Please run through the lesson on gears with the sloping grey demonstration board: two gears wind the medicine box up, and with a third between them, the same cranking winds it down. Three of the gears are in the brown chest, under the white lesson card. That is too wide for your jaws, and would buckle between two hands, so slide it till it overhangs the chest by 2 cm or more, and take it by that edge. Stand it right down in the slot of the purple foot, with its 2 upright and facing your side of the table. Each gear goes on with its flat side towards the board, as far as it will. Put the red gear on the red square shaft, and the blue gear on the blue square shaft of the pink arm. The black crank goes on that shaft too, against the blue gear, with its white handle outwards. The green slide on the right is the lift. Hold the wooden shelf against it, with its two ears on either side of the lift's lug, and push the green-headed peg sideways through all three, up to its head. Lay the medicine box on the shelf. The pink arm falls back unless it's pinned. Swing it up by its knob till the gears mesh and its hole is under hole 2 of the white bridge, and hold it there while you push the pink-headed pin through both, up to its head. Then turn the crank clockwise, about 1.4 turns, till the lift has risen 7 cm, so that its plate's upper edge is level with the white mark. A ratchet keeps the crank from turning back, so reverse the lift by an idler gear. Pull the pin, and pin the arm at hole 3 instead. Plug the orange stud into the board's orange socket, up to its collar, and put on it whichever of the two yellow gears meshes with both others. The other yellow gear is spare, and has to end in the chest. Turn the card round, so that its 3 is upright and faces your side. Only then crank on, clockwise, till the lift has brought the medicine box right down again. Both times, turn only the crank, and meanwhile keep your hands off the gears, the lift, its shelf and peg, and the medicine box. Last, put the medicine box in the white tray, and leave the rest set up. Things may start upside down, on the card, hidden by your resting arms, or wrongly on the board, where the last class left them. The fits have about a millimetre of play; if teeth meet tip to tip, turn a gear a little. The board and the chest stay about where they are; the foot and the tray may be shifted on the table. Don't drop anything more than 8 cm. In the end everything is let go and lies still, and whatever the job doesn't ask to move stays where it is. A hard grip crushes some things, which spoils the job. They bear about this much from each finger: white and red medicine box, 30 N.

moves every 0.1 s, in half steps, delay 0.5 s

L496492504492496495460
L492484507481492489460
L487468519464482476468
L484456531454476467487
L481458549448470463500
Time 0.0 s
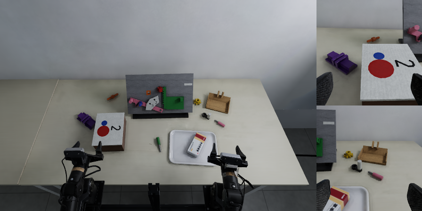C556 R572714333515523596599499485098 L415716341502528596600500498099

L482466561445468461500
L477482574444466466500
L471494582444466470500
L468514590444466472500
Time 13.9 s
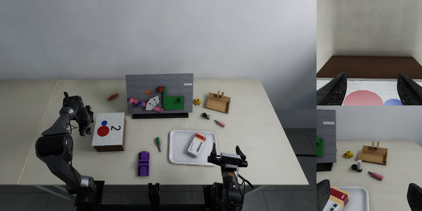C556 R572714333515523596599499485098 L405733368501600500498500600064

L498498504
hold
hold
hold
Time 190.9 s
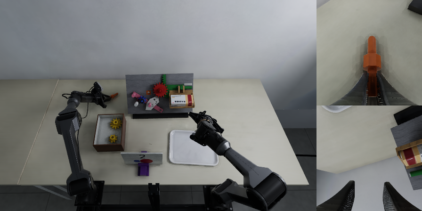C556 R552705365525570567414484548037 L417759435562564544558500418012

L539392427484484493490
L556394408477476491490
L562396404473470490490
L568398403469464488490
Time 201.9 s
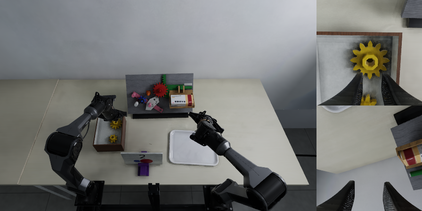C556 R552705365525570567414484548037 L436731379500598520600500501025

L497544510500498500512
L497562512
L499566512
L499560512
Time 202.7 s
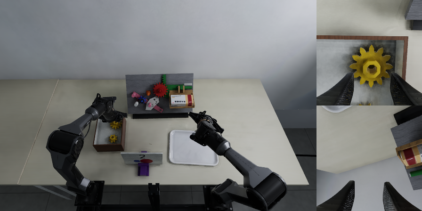C556 R552705365525570567414484548037 L435737381500598521600499501047

L498512498
L498510498
L498510498
L500510498
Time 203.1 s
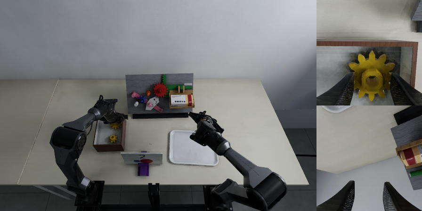C556 R552705365525570567414484548037 L435743382500598522600499501047

L500508498
L500504500
hold
hold
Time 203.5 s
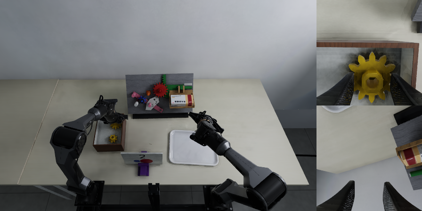C556 R552705365525570567414484548037 L435743382500598522600499501047

hold
hold
L500500500500498500460
L500500500500498500460
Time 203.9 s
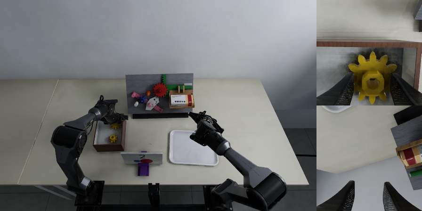C556 R552705365525570567414484548037 L435744382500598521600500501047

L500500500500500500468
L500500500500500500476
L500500500500500500476
L500500500500500500476
L500488500
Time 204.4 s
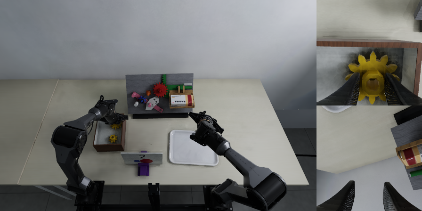C556 R552705365525570567414484548037 L435744382500598521600500502029

L500476498
L500446498
L500416498
L508406497504506502490
L514414495506510504490
L544414491519534515490
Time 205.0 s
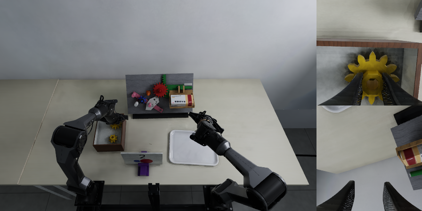C556 R552705365525570567414484548037 L435744382500598520600500503025

L571408489534556526490
L602400499548578537490
L617398512557590542490
L627414540561596544490
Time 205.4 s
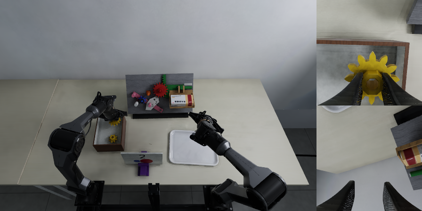C556 R552705365525570567414484548037 L435734382499598521600500503025

L632424560563598544490
L634446582565598544490
L634470596563596546490
L615494599553582539490
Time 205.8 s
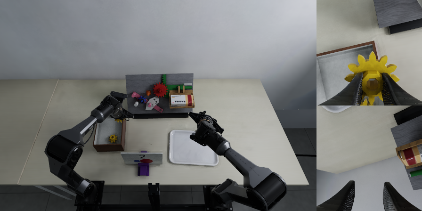C556 R552705365525570567414484548037 L450720381494591541592521467025

L595508598542566531490
L559510572527542516490
L529508552514522507490
L510496529508508499490
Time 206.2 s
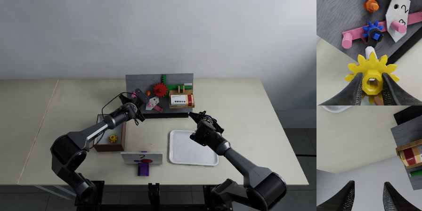C556 R552705365525570567414484548037 L468713391502574567560553440025

L505488516
L505484508
L504484506
L504486506
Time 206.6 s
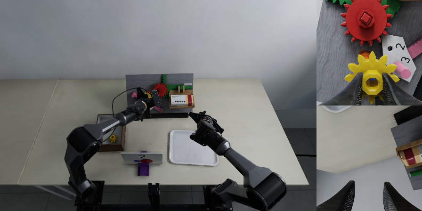C556 R552705365525570567414484548037 L482717404517561577527572436025

L504486504
L504488504
L502492502
L500494502
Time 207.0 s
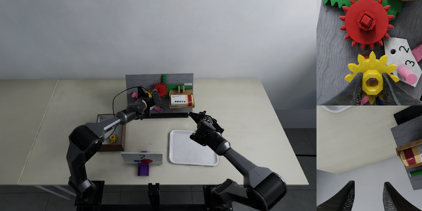C556 R552705365525570567414484548037 L482718406518560578525574437025

hold
hold
hold
hold
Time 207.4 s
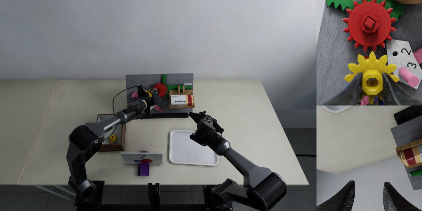C556 R552705365525570567414484548037 L483717407519559578526574438025

L500500500
L500502502
L498506504500502500490
L498508504
L498510506
L498514506
L499516508
L499518510
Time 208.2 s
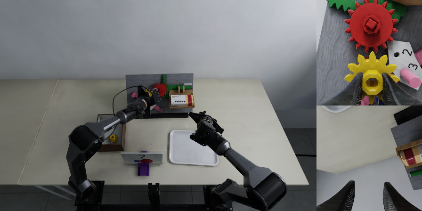C556 R552705365525570567414484548037 L483716407519559578526574438025

L501516508
L500514506
L500510504
L500508502
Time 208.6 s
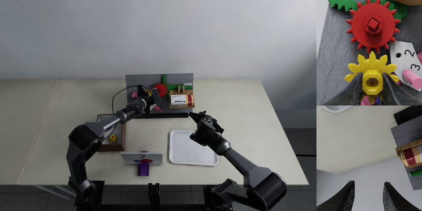C556 R552705365525570567414484548037 L483716408520559579526574438025

L500508502
L500510502
L500508500
L498504500
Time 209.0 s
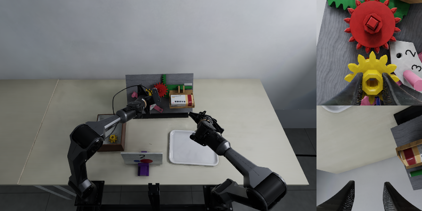C556 R552705365525570567414484548037 L483718409520559578526574438025

hold
hold
hold
hold
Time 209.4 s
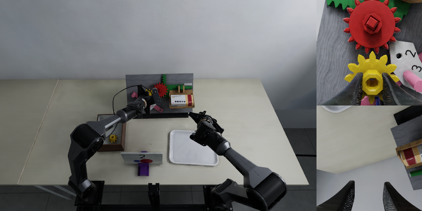C556 R552705365525570567414484548037 L483718410520559578526574438025

L500502500
L500504502
L500506506
L501510510
L501512514
L499512516
L499514518
L501514518
L501512514
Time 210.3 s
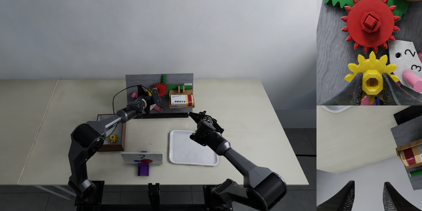C556 R552705365525570567414484548037 L483719410520559578526574438025

L501508510
L500506506
L500504504
hold
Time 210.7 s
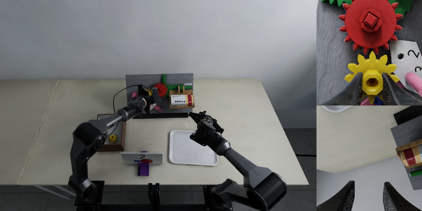C556 R552705365525570567414484548037 L482721413520559578525574438025

hold
hold
L500504502
L500504506
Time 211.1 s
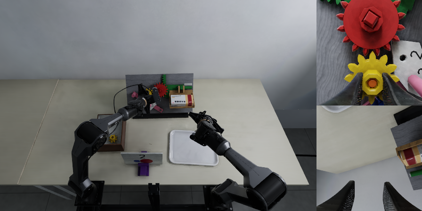C556 R552705365525570567414484548037 L482722414520559578525574438025

L501506508
L499508510
L499508508
L498506506
L498506504
L498506504
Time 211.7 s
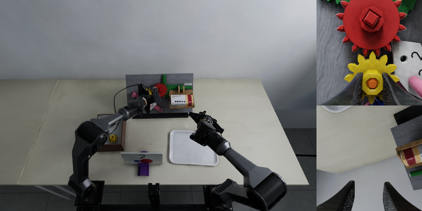C556 R552705365525570567414484548037 L483723415520559578526574438025

L498506504
L498506504
L498504504
L500504504
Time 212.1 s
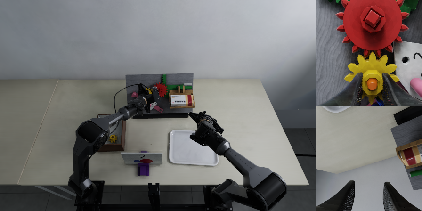C556 R552705365525570567414484548037 L483723416520559578526574438025

L498504504
L498506504
L498506502
L498506502
L498506502
L498506502
L498506502
L498506502500502502523
L498506502500502502523
L498506502498500502519
L496502500
L496502498
L494504498
L496504498
L495498490
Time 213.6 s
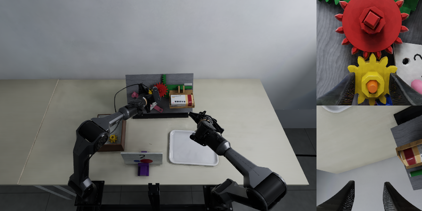C556 R552705365525570567414484548037 L483724416521559578525574438045

L493490482
L489476455
L485460429496500500500
L489448396490504501500
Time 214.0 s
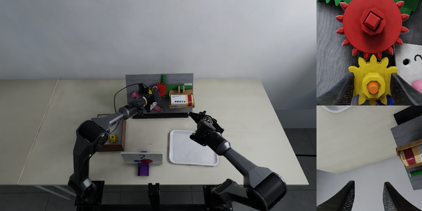C556 R552705365525570567414484548037 L483723416521559578525574438047

L498444374482510501500
L501456354474512504500
L500466344468514506500
L498476338462514506500
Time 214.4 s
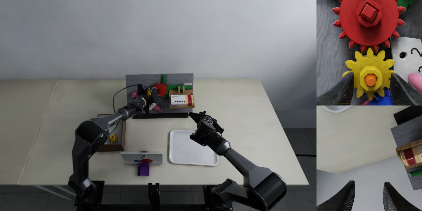C556 R552705365525570567414484548037 L480723412519561577525573436047

L497482336460516507500
L495488336458516507500
L493492334458516507500
L491498334456516509500
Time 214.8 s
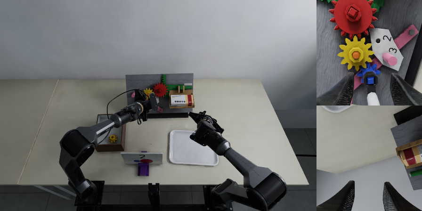C556 R552705365525570567414484548037 L479716394520569570522566429047

L491504334454518509500
L489510336452518509500
L488514340452518509500
L490514370460514507500
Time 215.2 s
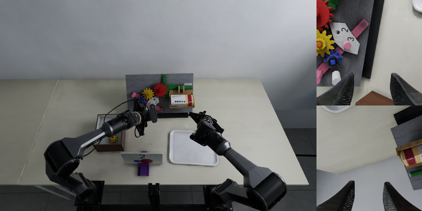C556 R552705365525570567414484548037 L479714366521585549513547413047

L491512398468512504500
L494504440482508501500
L496498466492506501500
L497496482
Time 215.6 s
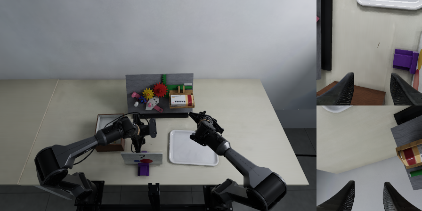C556 R552705365525570567414484548037 L478715344519594527505526404047

L497494488
L497494490
L497494490
L497496492
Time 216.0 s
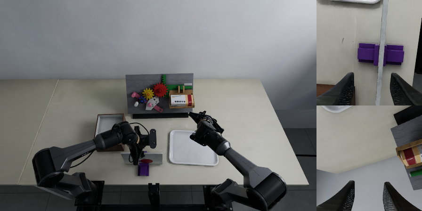C556 R552705365525570567414484548037 L477717329517598510501510400047

L498498494
hold
hold
hold
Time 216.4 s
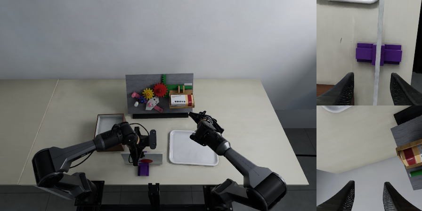C556 R552705365525570567414484548037 L477717329517598509500509400047

hold
L502512500498500504500
L502526502497500510500
L502552502491500519500
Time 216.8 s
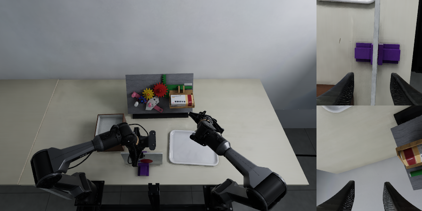C556 R552705365525570567414484548037 L476716328517598509499510400047

L500574502486500527500
L500586504486500527500
L500588504489500523500
L502572504493500514500
L504558506498500506500
L508534507
L508520507
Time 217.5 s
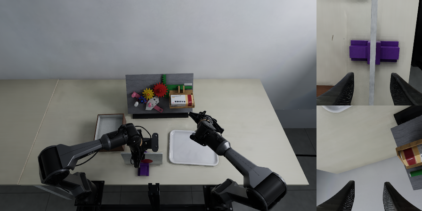C556 R552705365525570567414484548037 L476724327508600504498504400047

L506512506
L504510506
L504510506
L504508506
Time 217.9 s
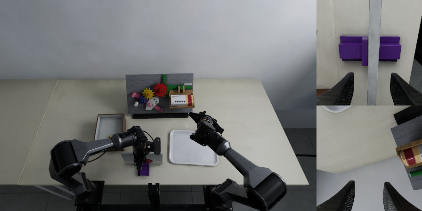C556 R552705365525570567414484548037 L475734327499600499498499400047

L504506506
L502504504
L500502504
hold
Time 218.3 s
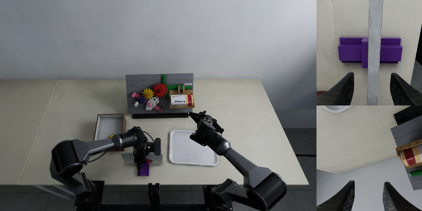C556 R552705365525570567414484548037 L476735327500600499498499400047

hold
hold
L500500500500500502460
L500500500500500502460
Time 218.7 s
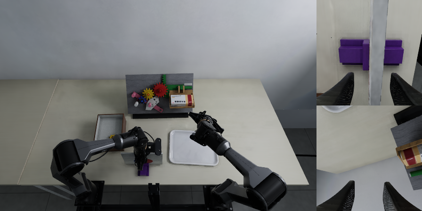C556 R552705365525570567414484548037 L476736327500600499498499400047

L500500500500500500468
L500498502500498500487
L500498500500498500495
L500498500500498500495
L500498500500500500495
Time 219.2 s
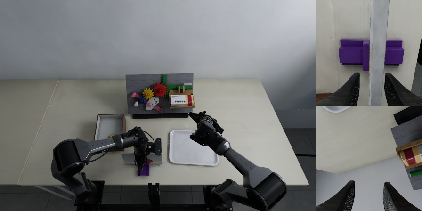C556 R552705365525570567414484548037 L476736327500600499498499400023

L500498500500512500495
L500498500500522500495
L500498500500550500495
L500498500502574500495
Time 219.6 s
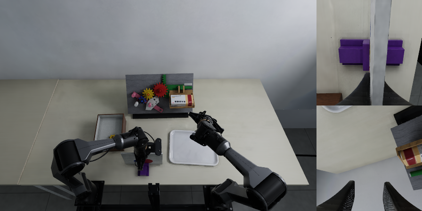C556 R552705365525570567414484548037 L476737327499600500498500400006

L500498500502596500495
L500498500502608500495
L500498498502610500495
L500498498502608500495
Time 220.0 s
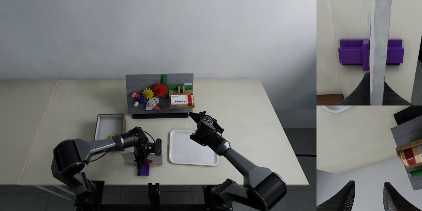C556 R552705365525570567414484548037 L476737327499600499489499401006

L500498498502596500495
L500498498502586500495
L500498498502564500495
L500498498502548500495
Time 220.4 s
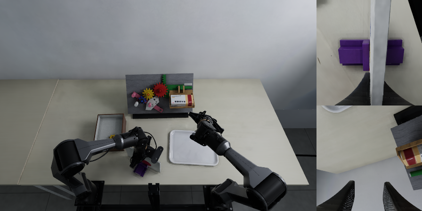C556 R552705365525570567414484548037 L476737327499600499446499416006

L500498498502528500495
L500498498502516498495
L500498498500508498495
hold
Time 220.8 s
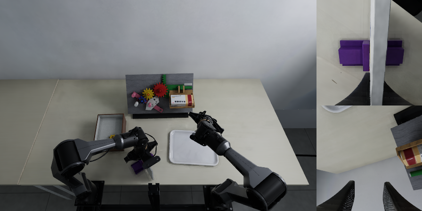C556 R552705365525570567414484548037 L476737327499600499410499456006

hold
hold
hold
hold
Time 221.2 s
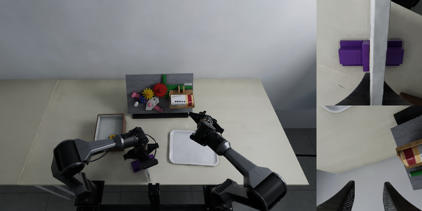C556 R552705365525570567414484548037 L475737327499600500406499465006

hold
hold
hold
L498498500500500500539
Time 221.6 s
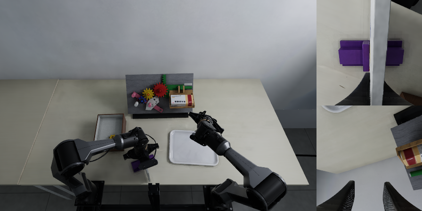C556 R552705365525570567414484548037 L475736327499600500406499467006

L500498500500500500539
L500500500500498500529
L500502500500498500510
L498502500
L498500500
